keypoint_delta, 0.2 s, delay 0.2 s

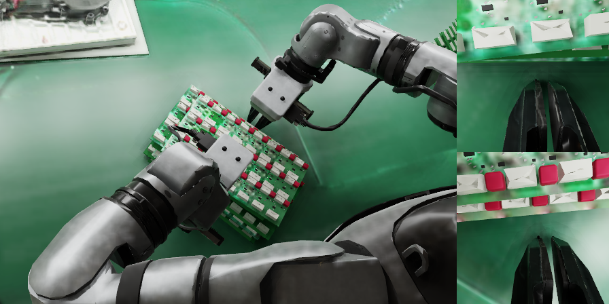R 289 712 446, -21 92 -32, -83 0 55, 6. L 197 712 300, 22 92 31, 83 -1 -56, 6. Camera 724, 29 84 46, 94 -33 0

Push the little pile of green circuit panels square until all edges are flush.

R499497494500500500500500500 L503495503502501495495502500
